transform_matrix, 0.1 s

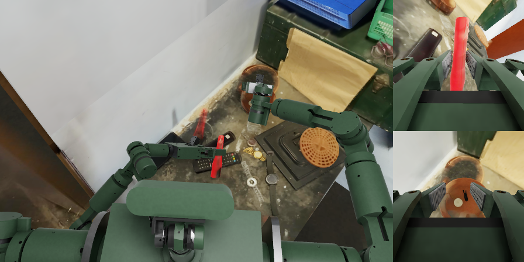R 762 -239 104, 66 -8 -75, -12 -99 0, 53. L 452 -88 94, 32 -78 -54, -51 -62 60, 30. Camera -123 -34 1145, 53 3 -85, 5 -100 0
right matrix: 0.741 -0.119 0.661 0.762 -0.089 -0.993 -0.079 -0.239 0.665 0.000 -0.746 0.104; gripper: 0.053
left matrix: 0.798 -0.512 0.318 0.452 -0.084 -0.617 -0.783 -0.088 0.597 0.598 -0.535 0.094; gripper: 0.030

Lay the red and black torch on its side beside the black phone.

right matrix: 0.740 -0.119 0.662 0.762 -0.090 -0.993 -0.079 -0.239 0.667 -0.001 -0.745 0.104; gripper: 0.054
left matrix: 0.910 -0.355 0.216 0.434 -0.091 -0.677 -0.730 -0.093 0.405 0.644 -0.648 0.079; gripper: 0.025
